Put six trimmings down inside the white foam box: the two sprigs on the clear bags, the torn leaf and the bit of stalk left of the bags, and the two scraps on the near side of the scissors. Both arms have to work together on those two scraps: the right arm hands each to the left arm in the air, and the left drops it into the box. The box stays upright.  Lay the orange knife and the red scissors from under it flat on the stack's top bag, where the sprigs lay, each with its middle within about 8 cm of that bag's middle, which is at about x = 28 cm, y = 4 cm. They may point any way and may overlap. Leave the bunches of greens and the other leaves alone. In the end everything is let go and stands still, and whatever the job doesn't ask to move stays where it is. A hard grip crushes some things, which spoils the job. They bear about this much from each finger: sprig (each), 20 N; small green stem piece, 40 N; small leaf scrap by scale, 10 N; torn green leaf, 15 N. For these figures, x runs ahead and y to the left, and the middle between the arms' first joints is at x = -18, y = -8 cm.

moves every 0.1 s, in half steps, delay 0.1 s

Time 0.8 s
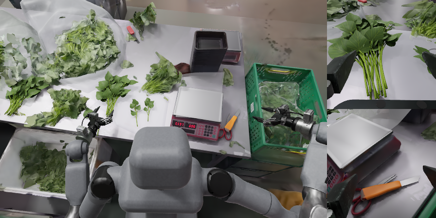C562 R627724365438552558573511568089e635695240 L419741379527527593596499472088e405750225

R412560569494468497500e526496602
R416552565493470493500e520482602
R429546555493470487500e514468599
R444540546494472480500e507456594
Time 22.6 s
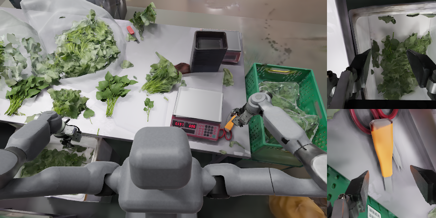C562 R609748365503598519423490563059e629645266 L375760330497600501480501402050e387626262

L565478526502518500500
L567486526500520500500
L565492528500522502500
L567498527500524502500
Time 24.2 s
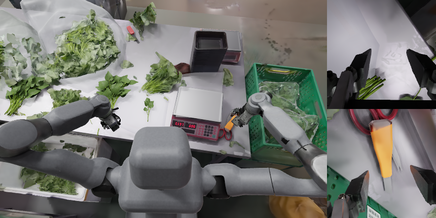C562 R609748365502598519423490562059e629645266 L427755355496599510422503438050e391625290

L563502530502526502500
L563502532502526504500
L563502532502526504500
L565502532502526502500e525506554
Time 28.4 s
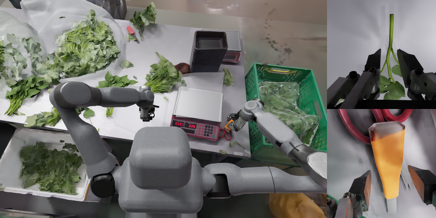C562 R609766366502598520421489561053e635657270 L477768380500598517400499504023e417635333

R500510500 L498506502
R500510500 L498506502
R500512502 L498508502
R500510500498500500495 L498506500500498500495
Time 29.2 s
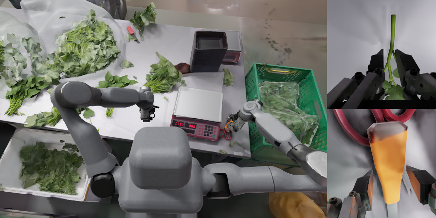C562 R609769366502598520421489561045e636660272 L477770381500598518400500503015e417637335

R502500500500500500490 L498500500500498500495
R500502498500500500490
R500502498500500500490
R500500500500500500490
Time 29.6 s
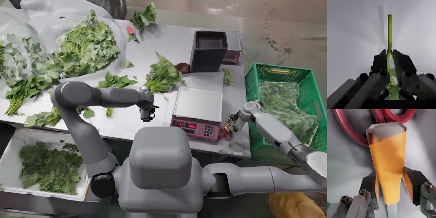C562 R609769366502598520421489561035e636660271 L477770381500598518400500503011e417637335

R500500500500500500495
R500500500500500500495
R500500500500500500495
R500500500500500500505
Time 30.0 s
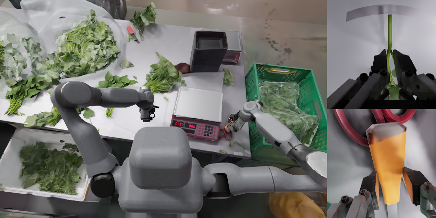C562 R609769366502598520421489561035e636659271 L477770381500598518400500503011e416637334

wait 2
R502480500 L498480498
R504460500 L496460498
R504428504500498500500 L481446492500498500500
R502410504 L468444483500494500500
R507406509504498498500 L464462481498490500500
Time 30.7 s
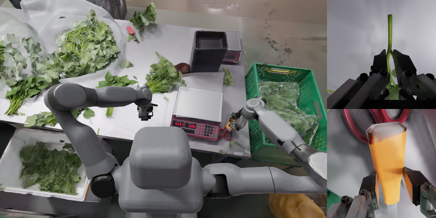C562 R608760365500598518421489560035e634654269 L473762379499599517400499500011e413634330

R507414509504496498500 L464484479498488500500
R505420506 L462492480498486500500
R505446508 L474494484498492500500
R491448511504496498500 L470498485498490498500
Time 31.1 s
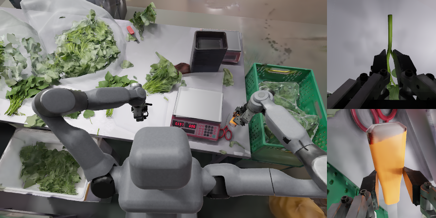C562 R609744365501598519420489559035e629645265 L466758375498599515400499491011e407631323

R477440508502494498500 L457500476498482498500
R479444512502494498500 L460500480498484500500
R465462516502492498500 L457500476498484500500
R445476515502490500500e496494522 L447500471498478500500
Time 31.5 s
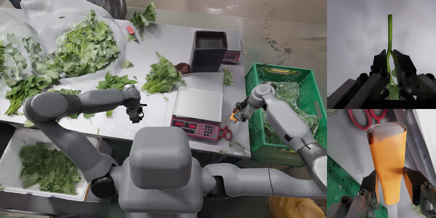C562 R604734367501598520418489556035e626640265 L458758371497599514402499480011e401631318

R432484519502486500500e499498530 L438500466496476500500e448514459
R428494519500486500500 L439498468496476498500e447518457
R427500517500486500500 L441500468496476498500
R427500517500486500500 L441500468496476500500
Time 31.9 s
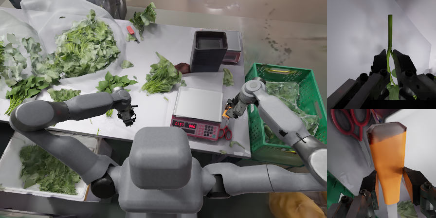C562 R591731371499598521413489548035e625638271 L445758365495599510407499463011e392634310

R425502517500486500500 L441500468496474498500
R427502517502486498500e485486548 L439500468496474498500
R427502515500488498500e483488548 L439500470496474500500
R425502515500486500500 L441498470496474500500
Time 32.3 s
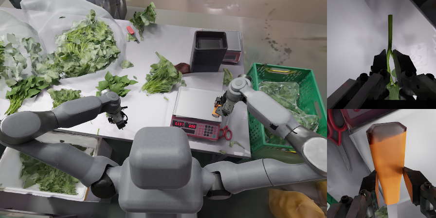C562 R577731374498598522409489540035e621634280 L432758358493600506416498446011e384637299

R427502515500486500500 L441498470496474498500e456532442
R427502513500486500500 L439500470498472498500e456536440
R427500513502486498500 L441500470498474498500
R427500511502488498500 L439498470496474500500
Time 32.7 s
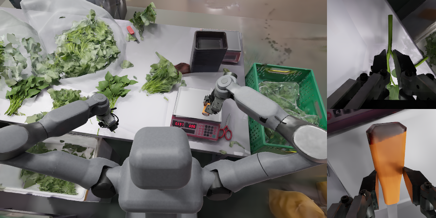C562 R562731377496597522406489531035e615630288 L420758351493600501428496431011e376642288

R424502508500486500500 L439498472496474500500
R426502507500486500500e472492545 L439498474498474498500
R426500507500486500500e472494543 L439498474498472498500
R424500506500486500500 L437498474498472500500e507484453
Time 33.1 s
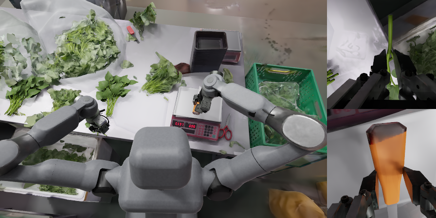C562 R548731379494597522403489522035e608626297 L407758344494600496442494418011e371647277

R424500506502486500500 L437498472498474500500e518468458
R424500504502486500500 L431498471496474502500
R424500502500486500500 L435500470496474500500
R424500502500486500500 L435500470498474500500
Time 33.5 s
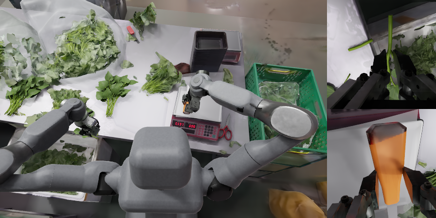C562 R533731379492597522401489513035e600623304 L395758338495600493459491409011e373644268

R426500499502486500500 L435504472498476500500e520474474
R425500497502486500500 L435508472498478500500e518474482
R423502496500484502500e463500534 L435514470498482502500
R423502496500484502500e463502534 L437520470500484502500
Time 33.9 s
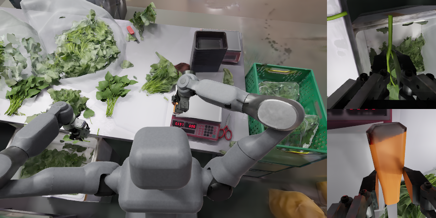C562 R518731379490597522401490503035e591621310 L382760332496599490474489404011e376640263

R423504494502486500500 L439526470500486502500
R423506494502486500500 L441528470500488502500
R425516493500486500500 L445534471500490504500
R429524497500488500500 L445536473502492504500
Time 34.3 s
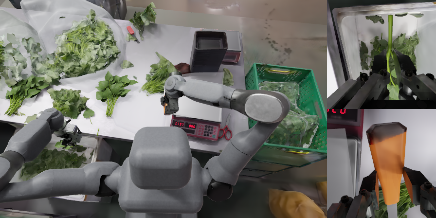C562 R503732377488597522401490492035e582621316 L371765325496599490484489402011e376640260

R433534497500488502500e465524550 L451542475
R437540496500490502500e471532553 L453546475502498504500
R445552493498492500500 L457550476505500506500
R451560495500492500500 L461552474504502504500
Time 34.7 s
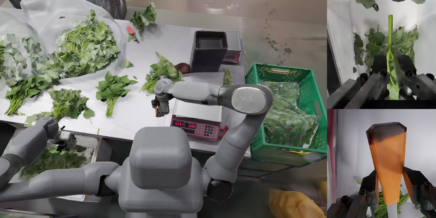C562 R491739377486597522402489485035e575625325 L361774320494599492486491401011e375641260

R464566498e477546555 L465556475502504504500
R472570497e488556558 L466558477502506504500
R475570492 L470560479504506504500
R481566494 L468560477504506504500
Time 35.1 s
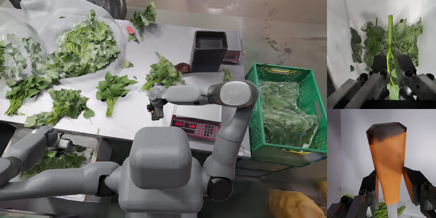C562 R484752377486596522402490482035e570633335 L353786316490599496483494402011e373645261

R488558497e498552540 L470560477502506504500
R492552499e506558540 L470560477503506506500
R489540495 L472562479504506504500
R494530497 L474564480502506504500
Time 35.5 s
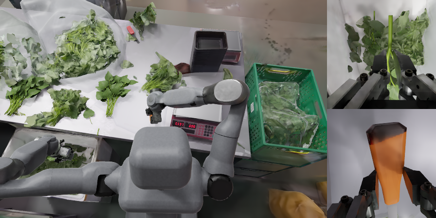C562 R482763377486597522402490482035e568641342 L347798313487599500478497402011e370650263

R496520500e512536519 L474564480502506504500
R500516500e518538518 L478566484502506502500e482538524
R496508496 L476566484502504504500e482542524
R496502498 L479566488
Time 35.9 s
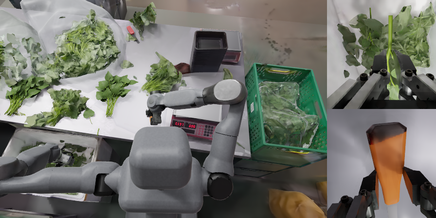C562 R482767377486597522402490482035e569647345 L343812310485599503474499403011e366658267

L483568490500502502500
Re517528510 L483568492500504502500
Re521534512 L485568493
R494500497 L485568493502500502500
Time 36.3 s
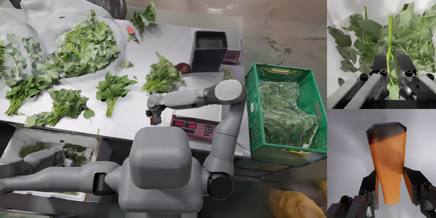C562 R482767377486597522402490482035e571649346 L340826308484599504472499404011e362670269

L488568497
L489568495
Re515526509 L492568499
Re517530510 L490568499
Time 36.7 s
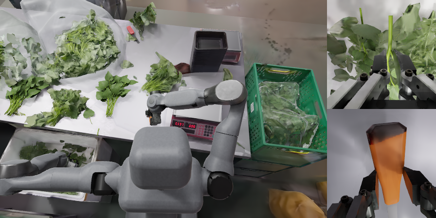C562 R481767377486597522402490482035e572651347 L339840308484599505472500404011e360683270

L492568501
L490568501
L492564501
Re513524507 L492554501
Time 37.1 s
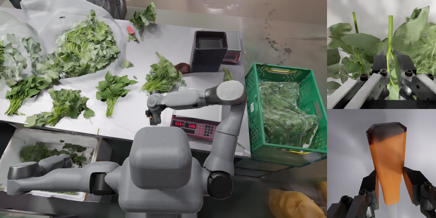C562 R481767377485597521402489482035e573654347 L338855308484599505472500404011e360697271

Re515526507 L492536501
L492528503
L492526505
L496526502
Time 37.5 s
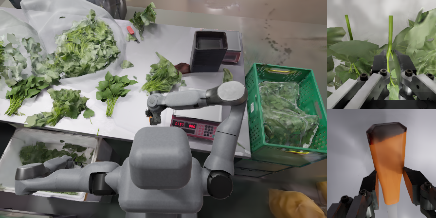C562 R481767377485597521402489482035e575657348 L338863307483599505472500404011e361705271

L496516502
Re511522505 L496512502e503518492
Re511522505 L498512504e503518492
L500512502
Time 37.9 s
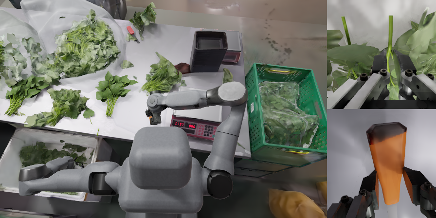C562 R481767377486597522402490482035e576658349 L337867308483598505472500404011e362709271

L498512502
L496508502
L498508504
Re509518505 L497508506
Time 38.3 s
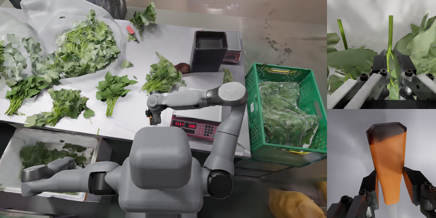C562 R481767377485597521402489482035e576659349 L337869307483599504472499404011e363712271

Re508518503 L501506506
L499500506
L499498506
L499498506
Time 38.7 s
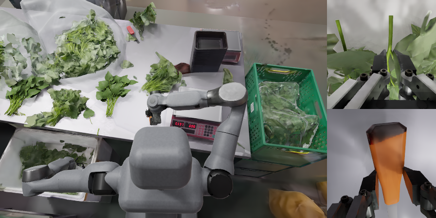C562 R481767377485597521402489482035e577661349 L337870307483599504472499404011e363713271

L499498506
L498498504
hold
hold
hold
